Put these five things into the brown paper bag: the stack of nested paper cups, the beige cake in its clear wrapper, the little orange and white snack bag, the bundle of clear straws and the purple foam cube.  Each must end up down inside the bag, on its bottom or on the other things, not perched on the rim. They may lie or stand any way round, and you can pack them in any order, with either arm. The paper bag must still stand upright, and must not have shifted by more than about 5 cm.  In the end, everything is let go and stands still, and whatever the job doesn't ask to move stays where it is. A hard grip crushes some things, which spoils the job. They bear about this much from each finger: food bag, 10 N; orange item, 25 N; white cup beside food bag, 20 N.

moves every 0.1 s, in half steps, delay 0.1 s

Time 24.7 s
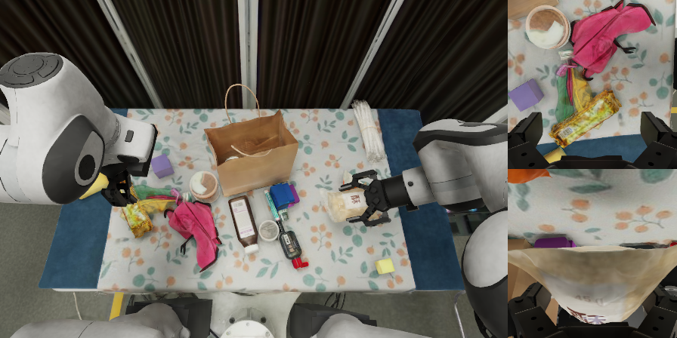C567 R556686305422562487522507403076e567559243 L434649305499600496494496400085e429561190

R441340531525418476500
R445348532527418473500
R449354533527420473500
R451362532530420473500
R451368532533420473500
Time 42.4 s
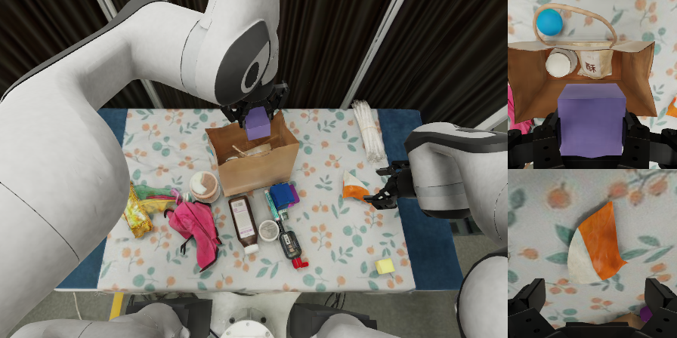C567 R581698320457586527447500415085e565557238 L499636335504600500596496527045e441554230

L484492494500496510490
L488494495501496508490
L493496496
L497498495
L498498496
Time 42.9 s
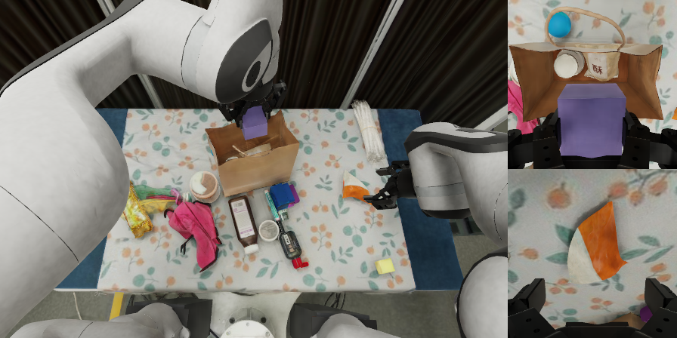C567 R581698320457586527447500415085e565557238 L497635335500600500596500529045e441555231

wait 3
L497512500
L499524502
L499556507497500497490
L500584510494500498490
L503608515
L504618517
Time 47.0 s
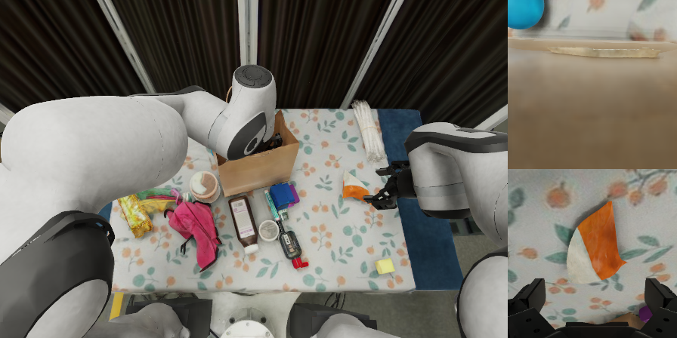C567 R580698320456586527447500415085e566557240 L499690336501600495596500529062e443561256

R482548516520498535500 L492414501500500500500
R483558520527498543500 L488378498500500500500
R489566522528498544500 L485352496
R492564525520500532500 L482334493502500501500
R494560526512502520500 L481324492
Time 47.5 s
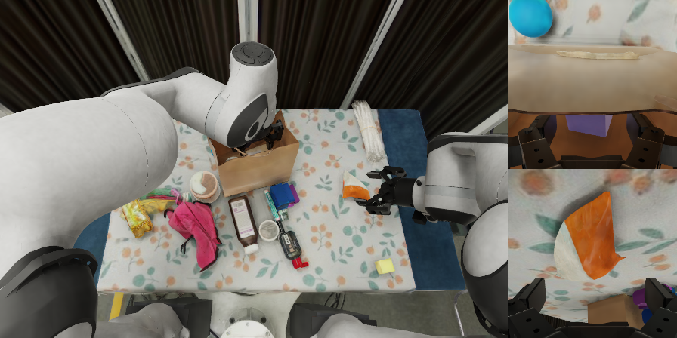C567 R576705320437568536450499414085e572562250 L498671338501600497596500529062e442558247

R491550526507502511500 L480320489500500500523
R486540527505502504500 L479320488498500499523
R485532524 L439352476497500503520
R485528521 L401384465496500505511
R489522517 L359436454496500505500
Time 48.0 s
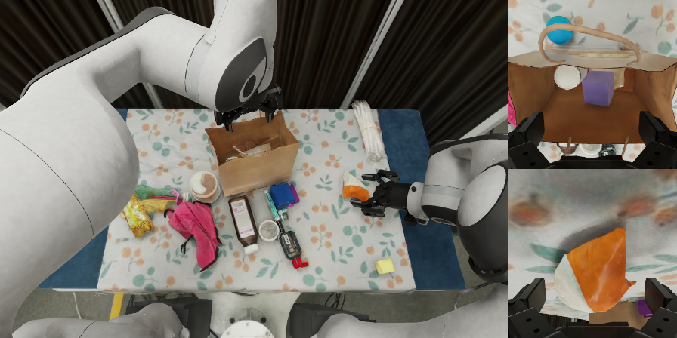C567 R574713323434565538450499413085e577568259 L491640338498600500596502529085e440555232

R491516514 L334474444
R494510511500504500474 L328502436496498502500
R494506511500504500474 L330516430
R494504511500504500478 L344518428
R495504509501502498487 L355518430
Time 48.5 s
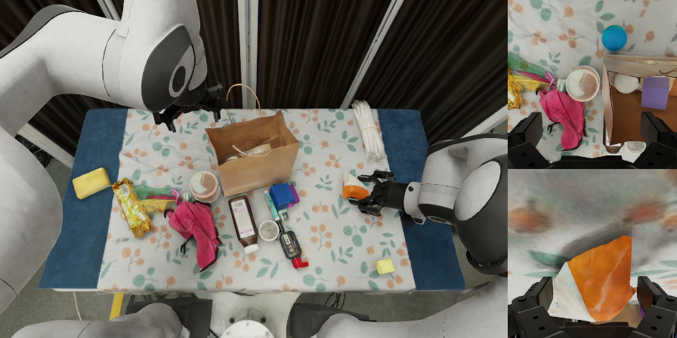C567 R574714324433564539449499414063e577569261 L460638332495600498595505530085e436554218

R496506505 L362518435501502496500
R499506502 L363518439
R503506500 L362520444504502495500
R504506498 L363522447504502495500
R504506498 L366522449505502497500
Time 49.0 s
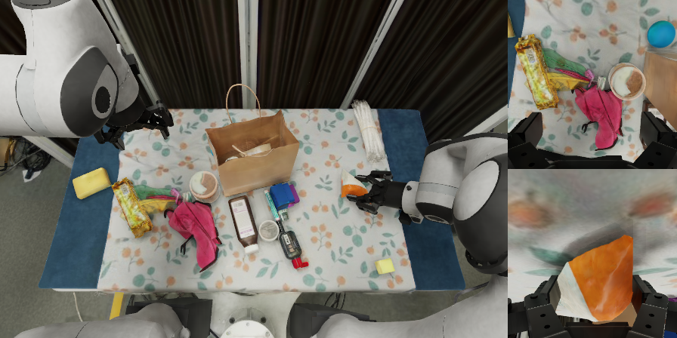C567 R573714325434564539449500414059e577569261 L433641323499600497595502530085e434556207

R501504498 L372522451505502497500
R501504498 L401518460
L429514467
L462508477
L484504484
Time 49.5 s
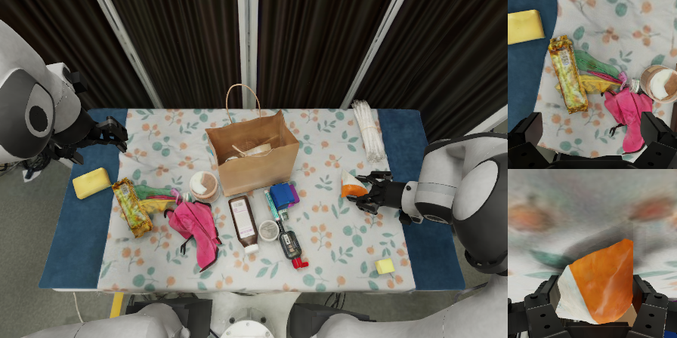C567 R573715325434564539449500414059e577569261 L415644318501600499595499530085e434557202

L493502489
L496502489
L496502489
L498502490
L498500493
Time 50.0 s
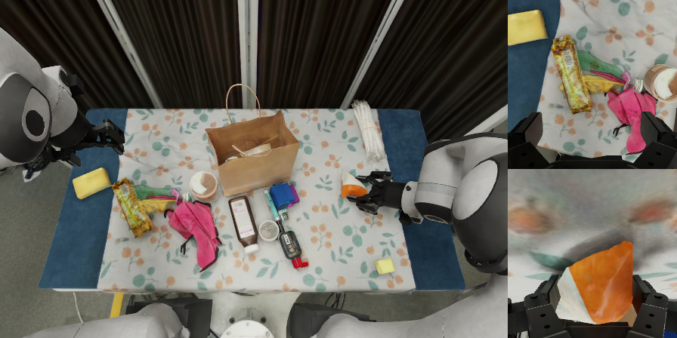C567 R573715324434565539449500414059e577569261 L414644317501600499596499530085e434557201

L498500496
hold
hold
hold
hold
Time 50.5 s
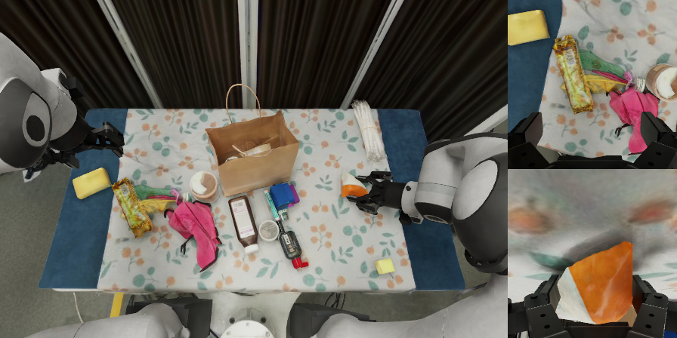C567 R573715324434565539449500414059e577569261 L414644316500600500596500529085e435558200

hold
R500484500
R500472500
R500448500
R500426500
R497396497500496500500
R492376491500492500500
R477352487507472498500
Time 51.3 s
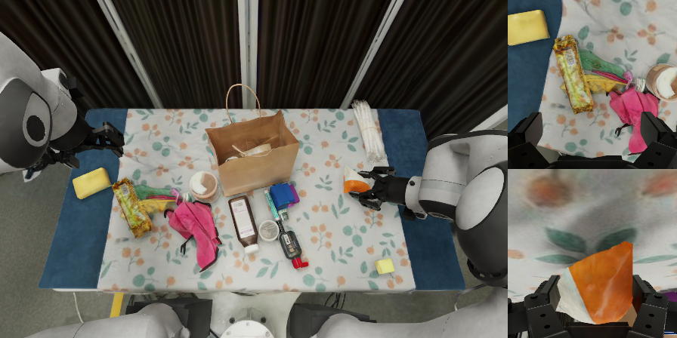C567 R574707327435565538451502413059e574565255 L414644316500600500596500529085e435558200

R463336482511452496500
R448336481516436493500
R442346483519428490500
R436358486521422487500
R432368488521420484500
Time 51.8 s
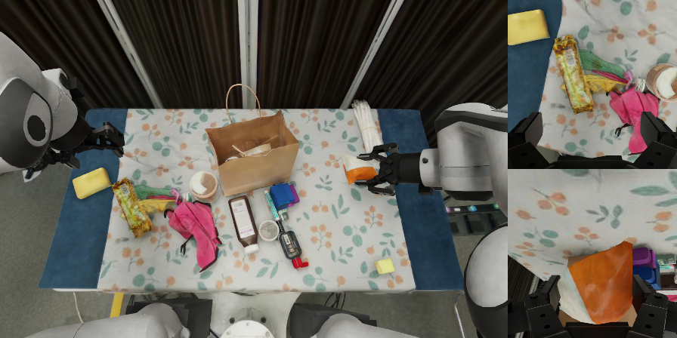C567 R566681327427566519488515402059e567558241 L414644316500600500596500529085e435558200

R431374490522418482500
R432378488525416482500
R435380488527418480500
R438384488528418479500
R438390488529418477500
